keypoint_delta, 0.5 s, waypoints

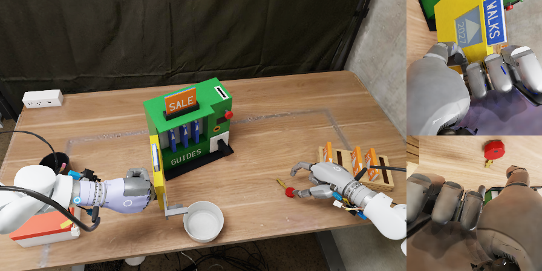R 287 820 482, -50 85 17, -4 17 -99, 46, tips -68 -132 232, -63 -189 233, -30 -142 132, -9 -145 129, 10 -152 121. L -161 713 423, 12 48 87, 99 0 -13, 0, tips -46 170 207, -49 177 211, -24 157 120, -4 160 116, 15 165 107. Camera 876, 0 77 64, 100 0 0

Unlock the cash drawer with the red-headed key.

R537516498490500492471480484i500500500r500500500 L498504497499502499499502499t500500500i500499500r500500500l500500500
